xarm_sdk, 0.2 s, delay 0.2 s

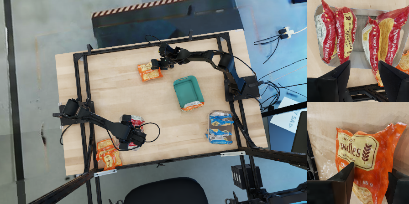R 206 3 29, -8 70 -71, 4 -71 -70, 30. L -161 215 161, 1 5 -100, -97 23 0, 40. Camera -209 74 1448, 15 -2 -99, -15 -99 0
right.set_servo_cartesian([206.2, 3.3, 29.4, -135.5, 1.6, 5.0])
right.set_gripper_position(325)
left.set_servo_cartesian([-161.0, 214.9, 160.8, 179.9, 2.6, -103.5])
left.set_gripper_position(424)

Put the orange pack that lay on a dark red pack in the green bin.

right.set_servo_cartesian([205.3, 4.9, 38.6, -136.2, 1.6, 5.1])
right.set_gripper_position(0)
left.set_servo_cartesian([-161.1, 214.8, 160.9, 179.9, 2.7, -103.5])
left.set_gripper_position(431)
